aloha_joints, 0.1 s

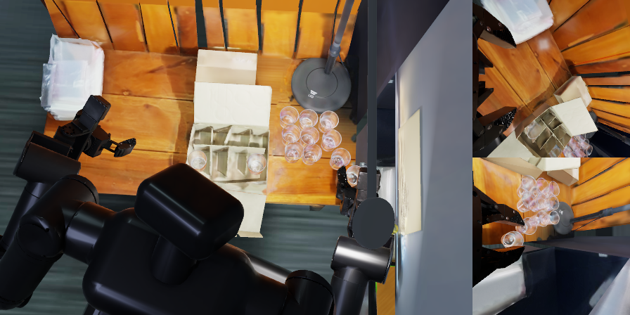R joints 20 -21 -6 -127 -13 55 14, 406 -274 112, 69 20 -70, 28 -96 0, 19. L joints 39 19 24 -151 5 72 -32, 271 327 161, 55 -16 -82, -28 -96 0, 82. Camera 14 -108 1620, 20 8 -98, 39 -92 0
[0.678, 0.331, 0.427, -2.634, 0.091, 1.250, -0.560, 1.00, 0.351, -0.371, -0.107, -2.219, -0.227, 0.960, 0.238, 0.23]

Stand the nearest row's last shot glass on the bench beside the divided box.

[0.678, 0.331, 0.427, -2.634, 0.091, 1.250, -0.560, 1.00, 0.356, -0.365, -0.099, -2.209, -0.222, 0.947, 0.233, 0.22]
